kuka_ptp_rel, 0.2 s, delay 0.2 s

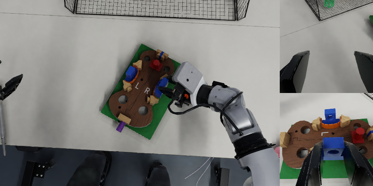R joints -73 -58 69 15 67 14 46, 340 -51 118, 20 83 -52, 95 -29 -9, 24. L joints 16 69 47 -12 -56 49 -37, 280 307 171, 82 -29 -50, -33 -94 0, 59. Camera 144 -33 823, 22 5 -97, 21 -98 0

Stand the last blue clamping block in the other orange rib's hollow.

R: PTP_REL {A1 0.00, A2 0.19, A3 0.02, A4 0.39, A5 -0.13, A6 -0.21, A7 0.11}
R: GRIP(11.8)
L: GRIP(59.5)
